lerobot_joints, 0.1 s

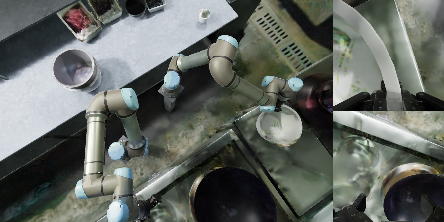R joints 45 -126 111 -96 -70 -40, 379 -365 412, 48 2 -88, 1 100 3, 88. L joints 107 -55 78 -123 -105 -34, 693 586 129, 23 -19 -96, -73 61 -30, 18. Camera 225 -61 1348, -11 14 -98, 80 60 0
{"right_j1.pos": 44.8, "right_j2.pos": -126.4, "right_j3.pos": 111.4, "right_j4.pos": -95.9, "right_j5.pos": -69.7, "right_j6.pos": -39.8, "right_grip.pos": 100, "left_j1.pos": 107.2, "left_j2.pos": -55.3, "left_j3.pos": 77.8, "left_j4.pos": -122.8, "left_j5.pos": -104.9, "left_j6.pos": -33.7, "left_grip.pos": 20}

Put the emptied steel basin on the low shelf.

{"right_j1.pos": 44.8, "right_j2.pos": -126.4, "right_j3.pos": 111.4, "right_j4.pos": -95.9, "right_j5.pos": -69.7, "right_j6.pos": -39.8, "right_grip.pos": 100, "left_j1.pos": 107.6, "left_j2.pos": -55.8, "left_j3.pos": 78.6, "left_j4.pos": -123.2, "left_j5.pos": -105.1, "left_j6.pos": -33.5, "left_grip.pos": 0}
